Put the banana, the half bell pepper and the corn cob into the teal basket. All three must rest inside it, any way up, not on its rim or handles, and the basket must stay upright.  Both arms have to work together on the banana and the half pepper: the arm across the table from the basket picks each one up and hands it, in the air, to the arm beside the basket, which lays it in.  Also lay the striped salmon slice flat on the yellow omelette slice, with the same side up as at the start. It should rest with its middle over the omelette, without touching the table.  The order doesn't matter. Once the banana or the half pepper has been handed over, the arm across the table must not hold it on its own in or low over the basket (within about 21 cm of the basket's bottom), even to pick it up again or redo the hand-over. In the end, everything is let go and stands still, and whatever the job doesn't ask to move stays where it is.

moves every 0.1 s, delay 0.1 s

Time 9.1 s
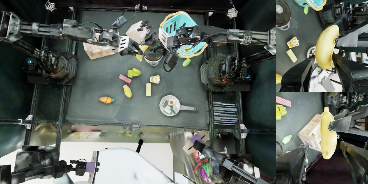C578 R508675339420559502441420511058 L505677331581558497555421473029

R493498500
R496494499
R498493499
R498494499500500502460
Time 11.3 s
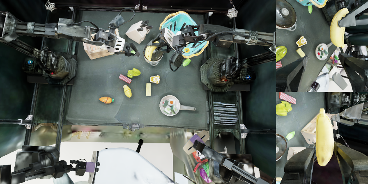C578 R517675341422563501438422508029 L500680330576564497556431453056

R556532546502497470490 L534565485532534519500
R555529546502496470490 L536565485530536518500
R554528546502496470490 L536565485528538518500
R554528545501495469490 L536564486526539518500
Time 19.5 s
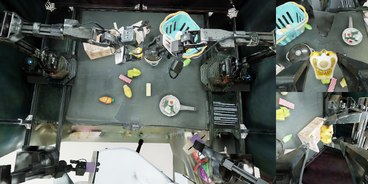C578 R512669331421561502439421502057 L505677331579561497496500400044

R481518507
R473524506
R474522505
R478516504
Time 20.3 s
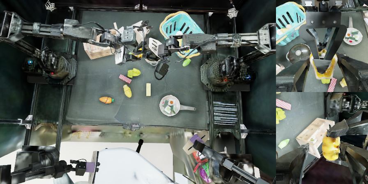C578 R501679333421562503438421504057 L505677331579561497496500400044

R501499502501501500460
R501498502501500500460
R501498502501500501466
R502502501500500499485
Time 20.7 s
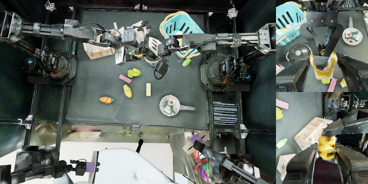C578 R500678334420561504440420503024 L505677331579561497496500400044

R503502500500500499488
R502503500500500499489
R502503500500500499489
R502503500
R502503501
R502502500
R502503500 L499499499500500500514
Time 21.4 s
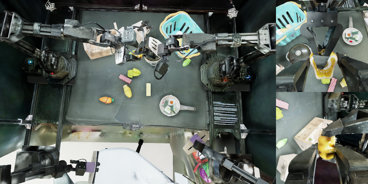C578 R500678334420561504440420503021 L505677331579561497496500400044

R502503500 L499499499500500500514
R502502500 L499498499500500500511
R499497500 L500497499
R509496500 L492492499
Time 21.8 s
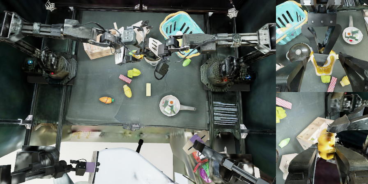C578 R501680334422562504438422503021 L505677331578562497496500400056

R519497500 L485486500
R535501512492507498490 L471498498502503504500
R544507524484514495490 L461513496504506510500
R546513542474524491490 L461542494506511517500
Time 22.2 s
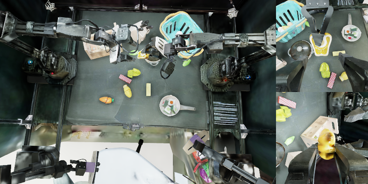C578 R509679335423563504437423510021 L498675332577564497494501400056

R543517551468530489490 L466560493506514521500
R541519555466535488490 L469572492505515523500
R540519555467536488490 L470576494504515523500
R540520553468537488490 L470578494503516523489
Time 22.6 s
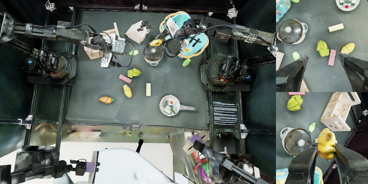C578 R526685354433574506443443559021 L485694329559580491476507403056

R538519554470538488490 L470578494502517523489
R536517555472539488490 L477574494501514520493
R536516556474540489490 L483570494500511516500
R534516553478539490490 L494554495500506510500
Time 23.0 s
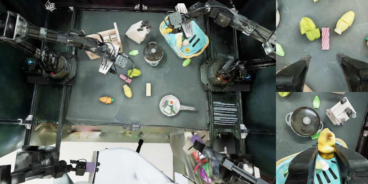C578 R543693375449586506483483597021 L476722327534593485454502411047

R532517551481537490490 L501541495500502505500
R520521534488524493490 L502523496
R510523520494512496490 L500513497
R500516507498503499490 L499506497
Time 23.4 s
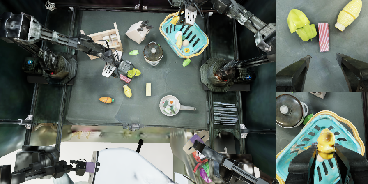C578 R553699388459591507516500599021 L477731327531594485453501412047

R499510502 L498506497
R499505500 L498505498
R499504501 L498505497
R499504501 L498504498
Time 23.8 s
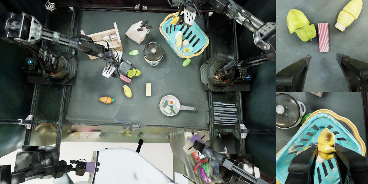C578 R553701388459591507517501599021 L476732326530594484453501412047

R499504501 L499503498
R499503500 L499501500
R499502500
hold
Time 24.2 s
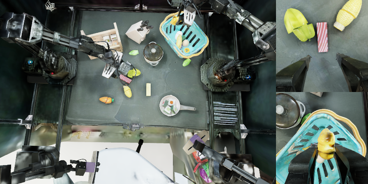C578 R552702388459591506517501598021 L476732326529594484452500412047

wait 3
R502503499499503495490 L501507499
R505506498498506491490 L501515498
R507520496497510486490 L506527496
R508531496498512484490 L510535494
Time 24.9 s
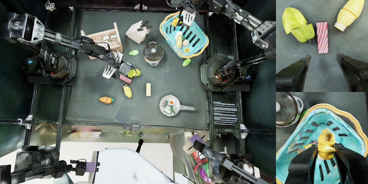C578 R555706387469595505526503597021 L477737326529594484452500412046

R505545498499509488490 L510532495
R504556499500504492490 L508526495
R502558499501501497490 L505514497
R500556499 L503505499
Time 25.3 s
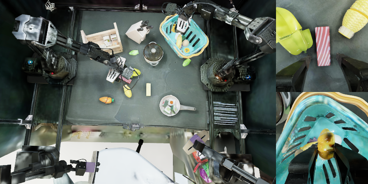C578 R557721387479598506534501594021 L479746324529594484452500412046

R499543498 L502501500
R499532498 L502501500
R499516498 L502501500
R499507498
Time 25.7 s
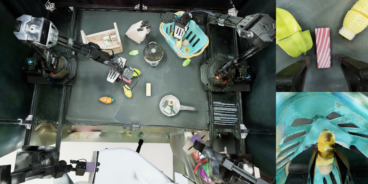C578 R557736387480598507535501594021 L480747324529594484452500412046

R499501498
R499500498
R499499498500499499514 L501500500500501500466
R499499497500499499514 L501500500500501500466
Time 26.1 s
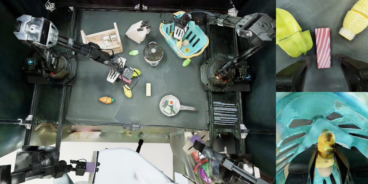C578 R557736387480598507535501594022 L480747323529594484452500412041

R499498498500499500510 L501499501500500500478
R499498500 L501499503500500500487
R500489501 L500500503500500501487
R500479501 L501500503500500500488
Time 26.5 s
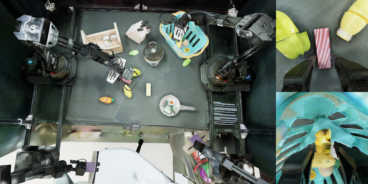C578 R557736386481598506534501594033 L480747323529594483451500413025

R498458502 L500490503
R497443504 L498481503
R501430502501500499500 L496460503
R505425499500500496500 L496442502
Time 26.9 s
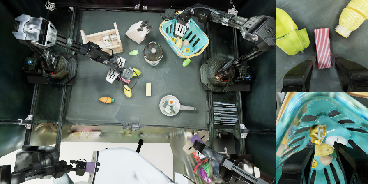C578 R557721386482598505534502594033 L477743323526595483451498413025

R512429495499500491500 L516440498502514499490
R517436490497500487500 L535448494503528501490
R516451490497500488524 L553470491502539501490
R513463492498500490524 L560490490501543502490
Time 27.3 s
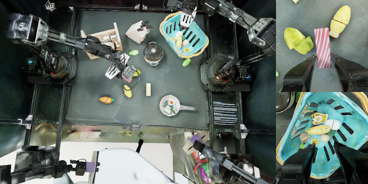C578 R562701382496600500534502594043 L486727321520596479427500432025

R507478497500500495514 L565503489499543501490
R502487500 L566507489497542500490
R499493502 L558507489496537498490
R498493501 L551505492495532498490
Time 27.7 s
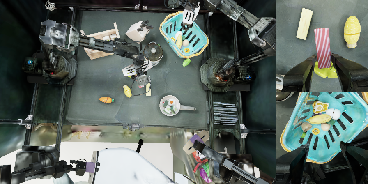C578 R564697381501600498533501594057 L507731316503596471402497480025

R498494501 L538500493495523498490
R498494502 L528496496496515497490
R499495502 L516492497497507497490
R499497500 L509489499498503497490
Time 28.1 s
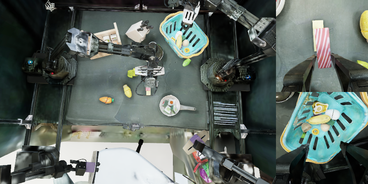C578 R564696382500600499533501594057 L516734314497595468400497501025

L505488500
L504489500
L505488499
L504489500
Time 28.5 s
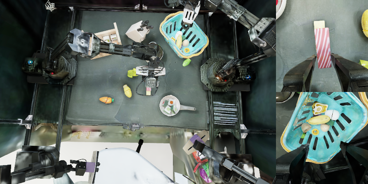C578 R564695382500600500533500594057 L517734314497594467400498503025

L503490500
L502492500
L502493500
L502493500
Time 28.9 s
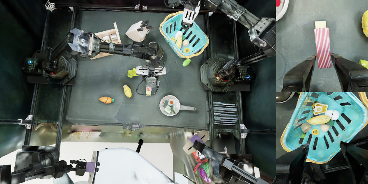C578 R564695382500600500533500594057 L518733314497594466400498503025

L502493500
L501494500
L500497499
hold
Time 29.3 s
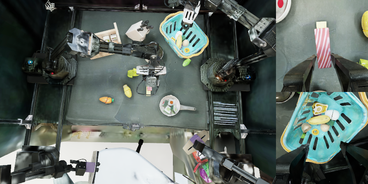C578 R564695382500600500533500594057 L518732314498594466400499503025

hold
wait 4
L499507491
L499514484
L498523484
